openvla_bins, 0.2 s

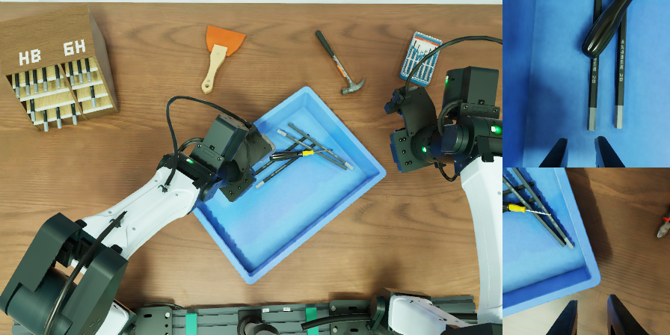R 265 -40 747, -15 0 99, 95 -28 14, 17. L -14 6 858, 35 -2 93, 63 74 -22, 17. Camera 885, 3 -32 -95

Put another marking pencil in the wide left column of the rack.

128 128 128 128 128 128 45 130 129 131 129 129 129 43
